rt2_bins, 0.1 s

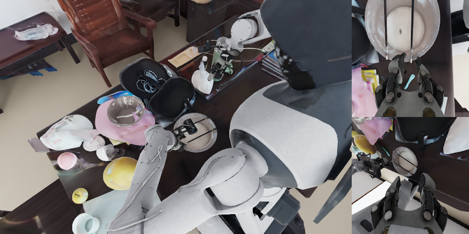R 365 -117 302, 11 44 -89, 15 -89 -42, 50. L 262 155 115, -3 -51 -86, -98 20 -8, 24. Camera 15 410 982, 38 -33 -87, -65 -76 0

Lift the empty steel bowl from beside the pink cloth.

0 128 128 128 128 128 128 150 133 132 135 124 130 142 205
